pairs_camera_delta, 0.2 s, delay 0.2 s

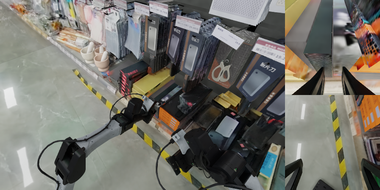R 141 236 618, -36 19 91, 78 -46 41, 98. L 57 87 862, 64 -14 76, 71 51 -50, 30. Camera 886, -2 -68 -73

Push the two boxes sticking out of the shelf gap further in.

R: position x=+0 y=+0 z=+0 | L: position x=+12 y=-1 z=+10 rotation rx=-0.3 ry=-0.3 rz=+0.7 grip=-2
